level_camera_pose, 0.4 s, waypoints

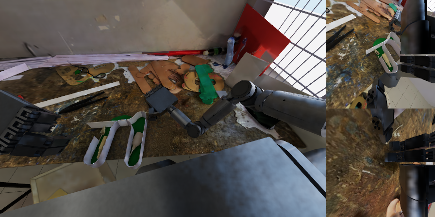R -59 553 406, -7 99 12, -7 12 -99, 10, tips -110 -58 136, -104 -72 131, -75 -83 130, -51 -80 42, -35 -101 41. L -405 371 149, 3 95 29, 97 -10 23, 78, tips -109 43 150, -142 126 148, -119 145 148, -47 84 39, -29 104 41. Base. Head -14 52. Camera 568, 0 79 61, 100 0 0
R485638352493599512493512401010t500500500i500500500m500500500r500500500l500500500 L399593287503595529597490523078t500500500i500500500m500500500r500500500l500500500 B500500500 E500500

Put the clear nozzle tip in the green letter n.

R484616348500600504497504400009t501501501r500500499 L399593287503596529597490523077 E501499
